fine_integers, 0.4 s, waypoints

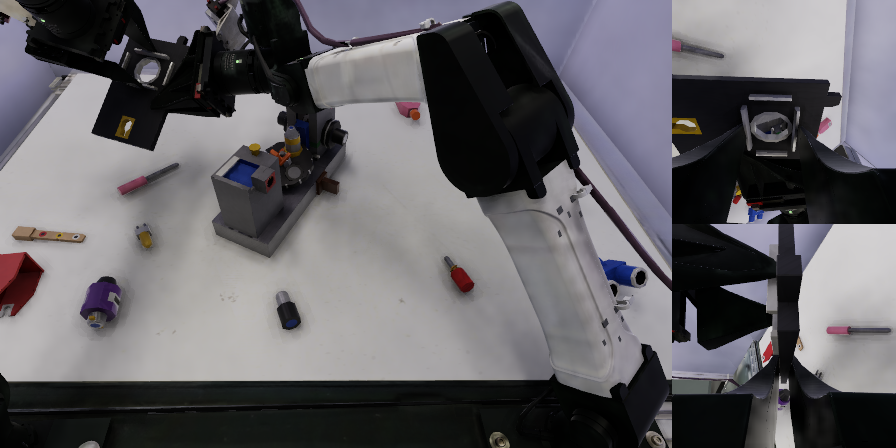R 410 195 168, 18 97 -17, 49 -24 -84, 8. L 448 232 203, 57 0 -82, 79 -29 54, 52. Camera -85 -25 483, 64 -4 -76, -3 -100 3
41030,19497,16839,-17455,-3281,-5380,782,44817,23237,20335,21686,16133,6799,5206

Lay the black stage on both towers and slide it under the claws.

41030,19498,16840,-17410,-3321,-5460,0,44815,23223,20336,21682,16130,6790,7182
